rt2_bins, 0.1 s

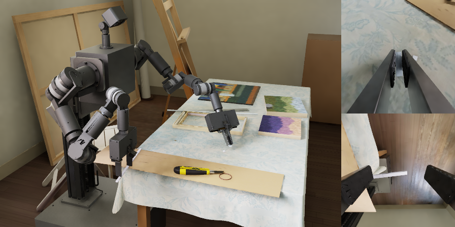R 287 -415 65, -2 1 -100, -2 -100 0, 86. L 633 47 38, 45 -46 -77, -72 -69 0, 9. Camera 951 -1677 823, -32 88 -34, 94 34 0

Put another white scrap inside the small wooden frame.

0 128 128 128 128 128 128 0 120 138 142 128 128 128 255
